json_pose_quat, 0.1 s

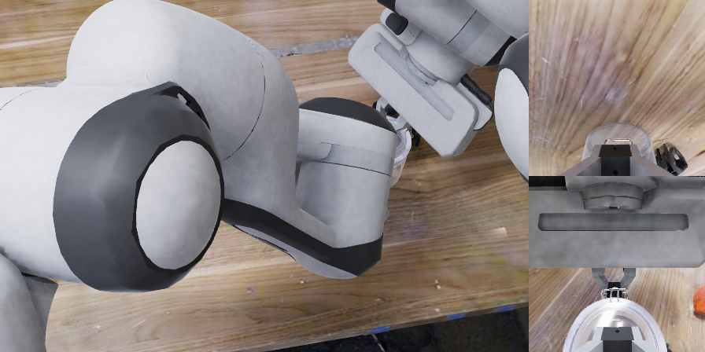R 529 -178 102, -25 54 -80, 91 42 0, 0. L 499 -123 50, 24 -52 -82, 91 42 -1, 0. Camera 27 78 880, 51 -9 -86, -18 -98 0
{"right": {"position": [0.529, -0.178, 0.102], "rotation": [0.265, -0.509, -0.801, -0.170], "gripper": 0.000}, "left": {"position": [0.499, -0.123, 0.050], "rotation": [0.251, 0.513, 0.804, -0.164], "gripper": 0.000}}

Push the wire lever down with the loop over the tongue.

{"right": {"position": [0.522, -0.180, 0.088], "rotation": [0.254, -0.512, -0.804, -0.163]}, "left": {"position": [0.501, -0.123, 0.050], "rotation": [0.251, 0.514, 0.804, -0.163]}}
